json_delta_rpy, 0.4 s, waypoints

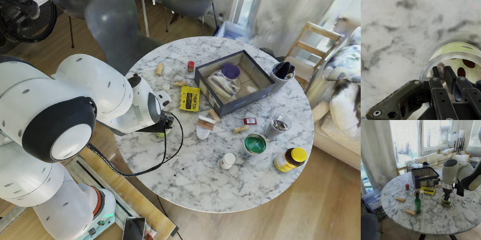R 436 14 34, 13 -25 -96, -46 84 -29, 15. Camera 161 -306 933, 35 29 -89, 64 -77 0

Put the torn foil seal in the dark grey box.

{"arm": {"position": {"x": 1.2, "y": 2.3, "z": 0.6}, "rotation": {"roll": 0.0, "pitch": -0.1, "yaw": 0.2}, "grip": 0.00}}
